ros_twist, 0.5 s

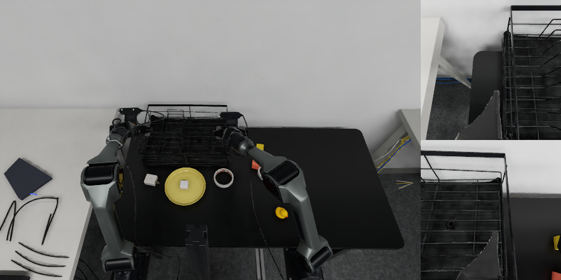R 522 -71 181, 68 -4 -73, -4 -100 2, 70. L 537 326 187, 62 -3 -78, -3 -100 1, 68. Camera -149 21 1090, 57 0 -82, -2 -100 -1

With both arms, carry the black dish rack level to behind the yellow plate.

finished: true
